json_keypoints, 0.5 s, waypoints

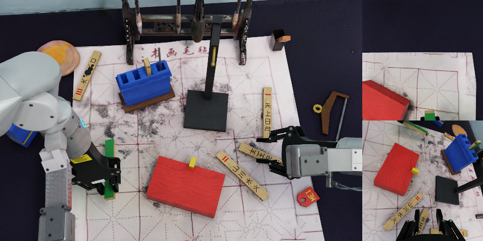R 409 -113 117, 34 69 -64, 91 -6 41, 28. L 370 172 78, -24 -22 -95, -11 97 -20, 17. Camera 164 52 808, 41 -3 -91, -6 -100 0
{"right": {"points": [368.0, -195.9, 193.8, 387.1, -111.8, 107.0, 430.6, -114.8, 126.9]}, "left": {"points": [398.5, 198.0, 191.2, 368.1, 190.3, 73.9, 372.0, 153.8, 81.2]}}

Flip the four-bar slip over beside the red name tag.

{"right": {"points": [367.5, -186.7, 219.1, 382.0, -87.9, 148.2, 413.2, -78.6, 184.3]}, "left": {"points": [411.1, 202.0, 205.8, 371.6, 156.6, 101.5, 384.1, 141.4, 105.3]}}
